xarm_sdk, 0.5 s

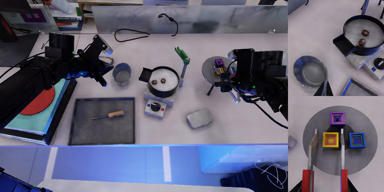R 401 -267 171, 65 8 -75, 13 -99 1, 44. L 421 139 191, 50 -64 -58, -79 -62 0, 0. Camera -2 9 722, 51 2 -86, 4 -100 0
right.set_servo_cartesian([400.9, -267.2, 171.0, 179.5, -41.2, 8.1])
right.set_gripper_position(426)
left.set_servo_cartesian([421.0, 138.7, 191.0, -179.7, -54.5, -52.3])
left.set_gripper_position(0)

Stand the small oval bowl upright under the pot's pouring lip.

right.set_servo_cartesian([395.3, -285.1, 213.4, 180.2, -41.1, 7.5])
right.set_gripper_position(402)
left.set_servo_cartesian([459.2, 149.7, 143.0, -189.5, -55.8, -25.1])
left.set_gripper_position(155)
